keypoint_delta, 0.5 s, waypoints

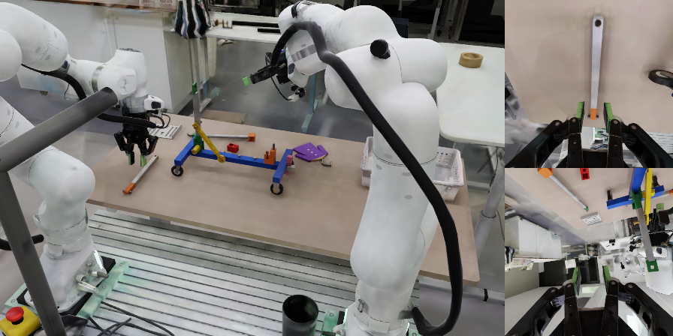R -4 551 1334, -75 53 40, -50 -5 -86, 37. L -361 765 1189, -4 98 -17, 97 -1 -26, 31. Camera 829, 0 55 83, 100 0 0

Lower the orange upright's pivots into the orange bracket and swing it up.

R503483496504506496499488514 L500500500496500501505500499
